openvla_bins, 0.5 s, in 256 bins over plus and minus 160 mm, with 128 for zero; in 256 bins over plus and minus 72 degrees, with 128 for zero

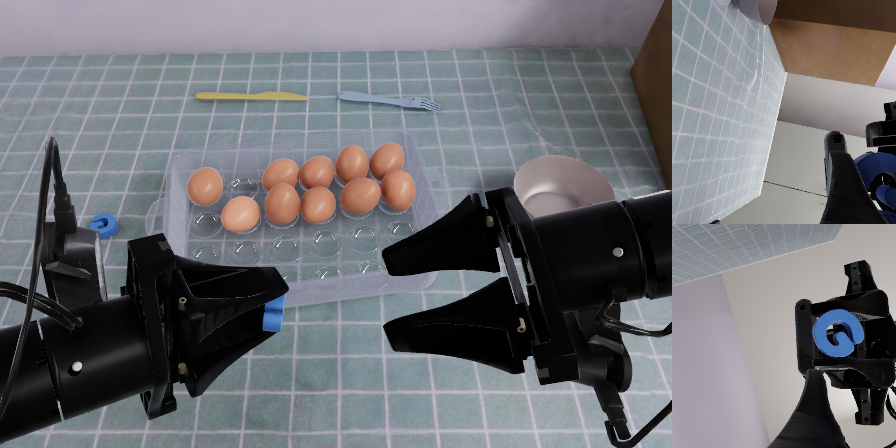R 44 44 337, -95 23 23, -5 60 -80, 58. L -49 52 362, 84 -21 50, 18 -76 -63, 31. Camera 543, -2 -61 -79

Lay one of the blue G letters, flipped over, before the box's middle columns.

128 128 128 128 128 128 147 127 126 130 128 128 128 65
